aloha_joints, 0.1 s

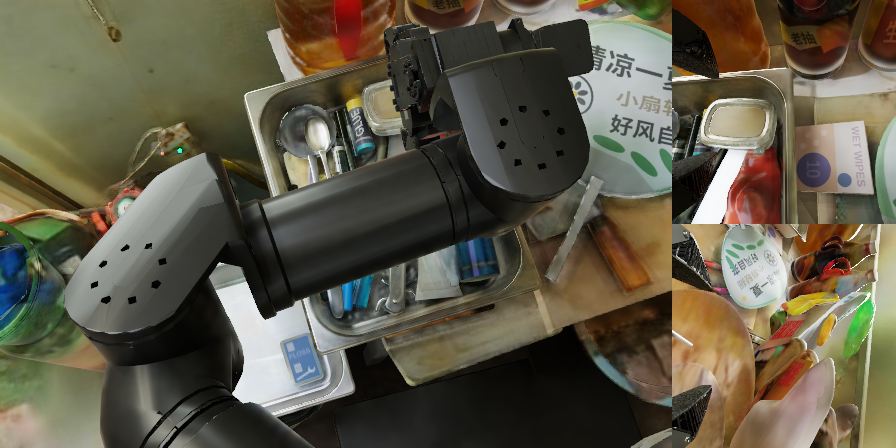R joints 23 -24 -71 -152 3 75 96, 267 -438 278, 75 32 -58, 39 -92 -2, 92. L joints -68 39 -87 -122 -28 84 -70, 489 129 100, 40 -1 -92, -92 2 -40, 73. Camera 167 290 757, 27 -8 -96, -24 -97 1
[-1.193, 0.673, -1.517, -2.132, -0.487, 1.465, -1.213, 0.79, 0.394, -0.415, -1.236, -2.652, 0.057, 1.310, 1.680, 1.00]

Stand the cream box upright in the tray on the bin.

[-1.189, 0.670, -1.516, -2.130, -0.486, 1.463, -1.210, 0.80, 0.394, -0.415, -1.236, -2.652, 0.057, 1.310, 1.680, 1.00]
